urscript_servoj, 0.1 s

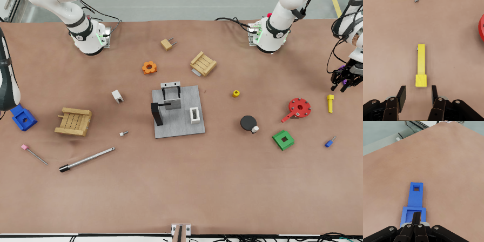R joints 12 25 -27 -106 -24 104 127, 489 -769 189, -48 -46 -75, -74 67 6, 0. L joints -127 -6 165 -153 -72 163 120, 342 800 63, 41 -8 -91, -20 -98 0, 44. Camera 827 30 932, -34 -2 -94, 0 100 -2
servoj([0.2045, 0.4432, -0.4643, -1.8437, -0.4151, 1.8151, 2.2182]) # right
rq_move(254) # right
servoj([-2.2116, -0.1043, 2.8867, -2.6640, -1.2616, 2.8388, 2.1005]) # left
rq_move(128) # left

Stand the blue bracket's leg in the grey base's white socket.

servoj([0.2054, 0.4772, -0.4599, -1.8281, -0.4098, 1.8207, 2.2305]) # right
rq_move(139) # right
rq_move(129) # left
